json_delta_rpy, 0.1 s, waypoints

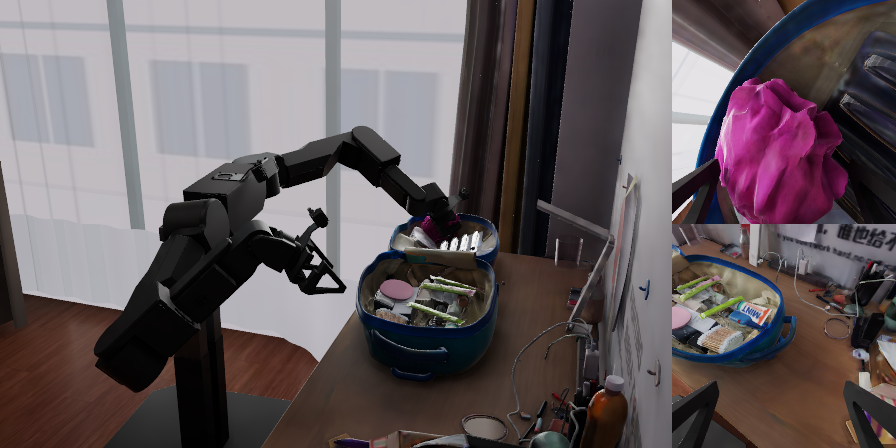R 472 -352 269, 74 40 -54, 48 -88 1, 99. L 601 503 88, 11 68 -72, 61 -62 -49, 99. Base. Camera 780 -1546 827, -23 91 -34, 97 25 0

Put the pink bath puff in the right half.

{"right": {"position": {"x": 0.0, "y": 0.6, "z": 0.6}, "rotation": {"roll": 0.2, "pitch": 0.0, "yaw": 0.4}}, "left": {"position": {"x": -3.0, "y": 6.1, "z": -1.3}, "rotation": {"roll": -0.1, "pitch": -0.2, "yaw": 0.5}, "grip": 1.00}}
